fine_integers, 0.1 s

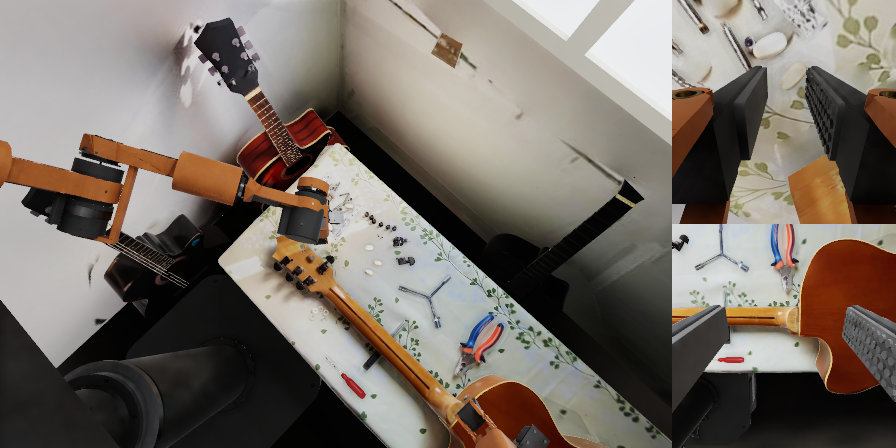R 377 -401 311, 24 2 -97, -1 -100 -2, 72. L 448 44 18, 1 1 -100, -65 -76 -1, 24. Camera 318 -137 979, 17 17 -97, 70 -71 0
37747,-40093,31091,-30987,151,-3824,7202,44835,4401,1804,-29362,10910,-57,2449

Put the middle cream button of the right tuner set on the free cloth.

37747,-40093,31091,-30982,142,-3849,7202,44835,4401,1804,-29362,10910,-57,1861
